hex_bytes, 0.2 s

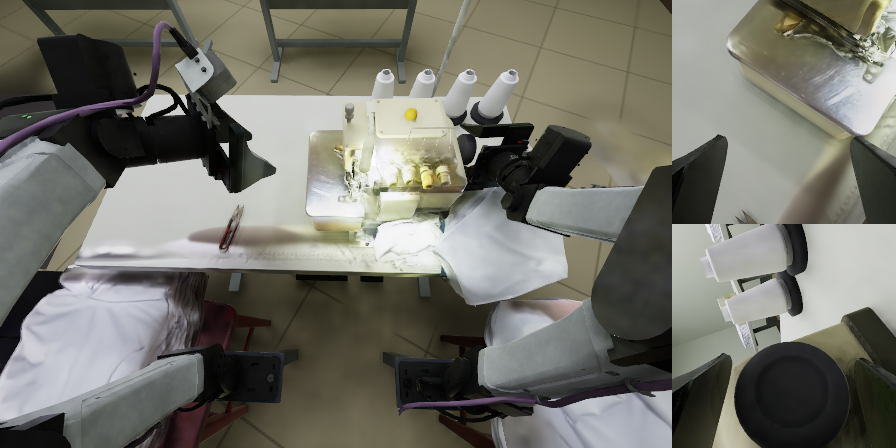R 272 462 392, -13 42 90, -1 91 -42, 87. L -139 343 289, 75 43 50, 56 -3 -83, 87. Camera 554, -2 91 41, 100 2 0

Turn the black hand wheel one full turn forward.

7FF80880380A8017FB00E80080080080080080000E
